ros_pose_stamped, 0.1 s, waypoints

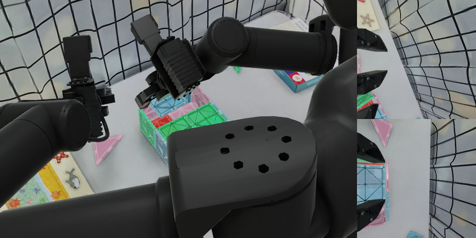R 499 21 112, 51 -10 -85, -3 -99 10, 74. L 542 168 160, 69 -32 -64, -42 -91 0, 40. Camera -108 381 872, 53 -36 -77, -56 -83 0
right_pose: {position: {x: 0.4993, y: 0.0206, z: 0.1124}, orientation: {x: 0.963, y: -0.002, z: 0.265, w: 0.053}}
right_gripper: {position: 0.0735}
left_pose: {position: {x: 0.5423, y: 0.1685, z: 0.1604}, orientation: {x: 0.885, y: -0.197, z: 0.413, w: 0.090}}
left_gripper: {position: 0.0400}

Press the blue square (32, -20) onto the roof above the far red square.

right_pose: {position: {x: 0.5021, y: 0.0245, z: 0.1086}, orientation: {x: 0.962, y: 0.000, z: 0.269, w: 0.054}}
right_gripper: {position: 0.0634}
left_pose: {position: {x: 0.5427, y: 0.1683, z: 0.1604}, orientation: {x: 0.884, y: -0.199, z: 0.413, w: 0.092}}
left_gripper: {position: 0.0398}
